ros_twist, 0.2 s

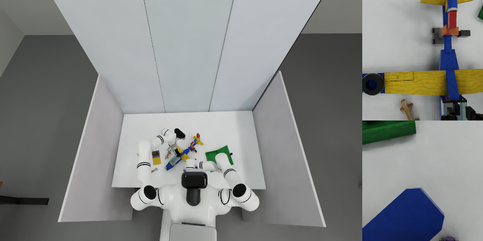R 189 1 15, 0 0 -100, -100 1 0, 13. L 346 100 112, -13 -12 -98, -74 -65 18, 23. Camera -90 41 1522, 46 2 -89, 0 -100 -2

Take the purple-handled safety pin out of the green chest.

right_twist: {linear: {x: 0.003, y: -0.001, z: -0.002}, angular: {x: 0.00, y: 0.00, z: 0.00}}
right_gripper: {position: 0.024}
left_twist: {linear: {x: 0.000, y: 0.000, z: 0.000}, angular: {x: 0.00, y: 0.00, z: 0.00}}
left_gripper: {position: 0.024}
